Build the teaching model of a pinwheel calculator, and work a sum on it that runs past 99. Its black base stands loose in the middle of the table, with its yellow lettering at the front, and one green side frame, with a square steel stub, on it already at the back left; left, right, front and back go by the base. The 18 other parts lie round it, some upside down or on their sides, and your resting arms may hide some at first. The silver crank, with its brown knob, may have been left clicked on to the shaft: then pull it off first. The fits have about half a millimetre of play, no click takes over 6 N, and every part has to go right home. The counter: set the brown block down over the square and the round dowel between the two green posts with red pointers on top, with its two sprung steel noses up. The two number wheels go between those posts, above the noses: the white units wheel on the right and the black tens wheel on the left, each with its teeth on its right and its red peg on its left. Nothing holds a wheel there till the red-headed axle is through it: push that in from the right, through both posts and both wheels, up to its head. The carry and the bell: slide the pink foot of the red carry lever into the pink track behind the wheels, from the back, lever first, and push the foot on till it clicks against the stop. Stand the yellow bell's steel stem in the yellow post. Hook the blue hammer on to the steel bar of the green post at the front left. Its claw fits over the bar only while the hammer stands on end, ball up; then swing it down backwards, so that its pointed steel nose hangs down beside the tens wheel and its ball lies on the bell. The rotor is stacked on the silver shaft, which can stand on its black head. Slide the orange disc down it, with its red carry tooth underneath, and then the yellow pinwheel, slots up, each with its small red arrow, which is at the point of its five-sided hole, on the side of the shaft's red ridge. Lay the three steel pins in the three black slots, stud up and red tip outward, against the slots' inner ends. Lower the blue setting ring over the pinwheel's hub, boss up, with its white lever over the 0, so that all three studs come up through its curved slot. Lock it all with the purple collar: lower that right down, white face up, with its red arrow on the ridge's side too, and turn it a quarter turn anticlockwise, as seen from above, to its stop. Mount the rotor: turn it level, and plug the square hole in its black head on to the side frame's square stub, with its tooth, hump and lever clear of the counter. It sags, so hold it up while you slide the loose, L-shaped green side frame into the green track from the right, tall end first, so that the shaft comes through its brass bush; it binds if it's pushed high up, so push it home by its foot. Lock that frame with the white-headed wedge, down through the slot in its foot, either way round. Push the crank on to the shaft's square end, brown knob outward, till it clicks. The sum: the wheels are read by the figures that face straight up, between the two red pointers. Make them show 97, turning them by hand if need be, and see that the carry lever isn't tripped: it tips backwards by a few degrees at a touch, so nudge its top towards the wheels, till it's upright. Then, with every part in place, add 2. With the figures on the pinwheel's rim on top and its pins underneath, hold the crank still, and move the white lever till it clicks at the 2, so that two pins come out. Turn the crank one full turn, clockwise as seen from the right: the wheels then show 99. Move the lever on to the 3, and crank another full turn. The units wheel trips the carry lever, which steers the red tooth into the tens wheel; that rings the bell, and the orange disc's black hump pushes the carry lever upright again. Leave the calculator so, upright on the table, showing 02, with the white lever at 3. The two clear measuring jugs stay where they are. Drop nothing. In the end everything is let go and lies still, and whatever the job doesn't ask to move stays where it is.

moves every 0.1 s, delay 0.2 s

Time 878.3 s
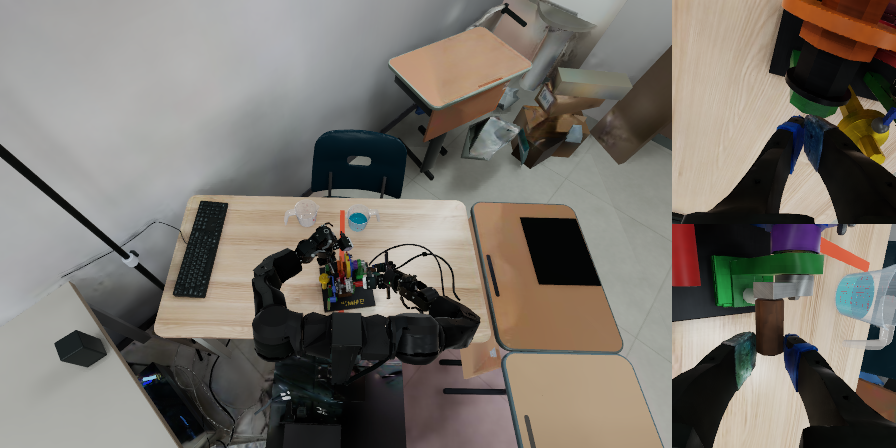C560 R534792372458572555492436577016e585728305 L495788369501600502537502407000e454727336

R499496504 L500510493
R499498502 L500510493
R499499501 L500510493
R499498501 L500510493
